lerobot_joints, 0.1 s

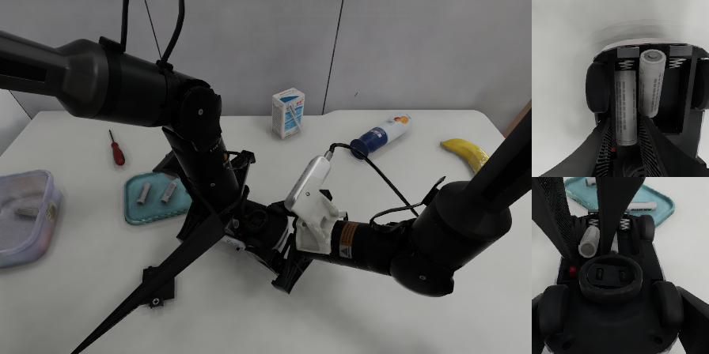R joints 39 113 -22 -18 -59 -8, 243 -24 68, 45 75 -49, 87 -48 8, 80. L joints -44 109 -68 -6 46 -101, 253 32 77, 0 -16 -99, 87 -48 8, 20. Camera 3 -15 465, 66 -2 -75, -2 -100 1
{"right_j1.pos": 38.6, "right_j2.pos": 113.3, "right_j3.pos": -21.6, "right_j4.pos": -17.6, "right_j5.pos": -58.7, "right_j6.pos": -7.7, "right_grip.pos": 80, "left_j1.pos": -43.6, "left_j2.pos": 109.4, "left_j3.pos": -68.4, "left_j4.pos": -6.1, "left_j5.pos": 46.1, "left_j6.pos": -100.8, "left_grip.pos": 20}

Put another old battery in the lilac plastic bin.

{"right_j1.pos": 38.6, "right_j2.pos": 113.3, "right_j3.pos": -21.6, "right_j4.pos": -17.6, "right_j5.pos": -58.7, "right_j6.pos": -7.7, "right_grip.pos": 39, "left_j1.pos": -43.6, "left_j2.pos": 109.1, "left_j3.pos": -68.8, "left_j4.pos": -6.0, "left_j5.pos": 46.8, "left_j6.pos": -100.7, "left_grip.pos": 19}
